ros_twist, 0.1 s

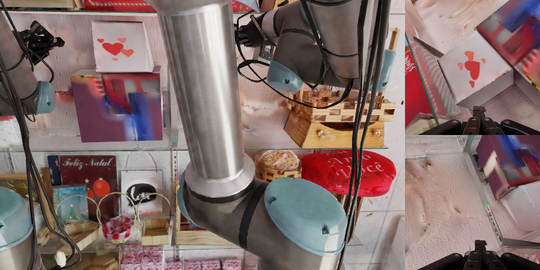R 531 -192 362, 87 43 -24, -34 88 34, 0. L 516 299 355, 87 -48 3, 31 50 -81, 1. Camera -338 -59 421, 92 -5 -38, -5 -100 1

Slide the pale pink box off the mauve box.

right_twist: {linear: {x: 0.028, y: 0.046, z: -0.008}, angular: {x: 0.08, y: -0.04, z: 0.10}}
right_gripper: {position: 0.000}
left_twist: {linear: {x: 0.029, y: 0.000, z: -0.008}, angular: {x: -0.15, y: 0.08, z: 0.01}}
left_gripper: {position: 0.000}
